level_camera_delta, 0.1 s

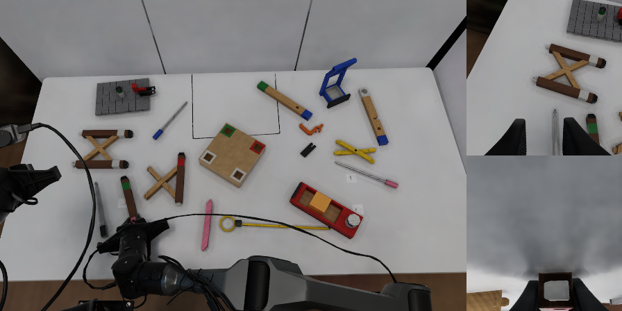R -264 846 218, -25 71 66, -94 -1 -35, 18. L -380 549 228, -22 71 67, 95 -1 32, 22. Camera 861, -2 90 43, 100 2 0

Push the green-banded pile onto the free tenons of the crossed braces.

R500493499500500500482 L507504507499502498517
